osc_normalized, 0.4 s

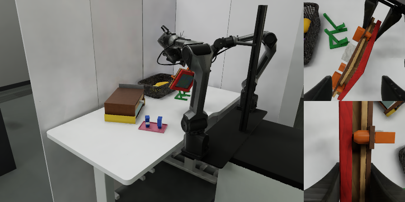R 260 -116 224, 43 45 -78, 90 -30 32, 26. L 267 24 315, 13 -75 -65, -99 -10 -9, 49. Camera -441 1112 636, 59 -71 -38, -77 -64 1

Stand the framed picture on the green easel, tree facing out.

[-0.028, 0.042, 0.067, 0.314, 0.181, -0.284, 1.00, -0.022, 0.017, 0.048, -0.159, 0.322, 0.265, 0.00]
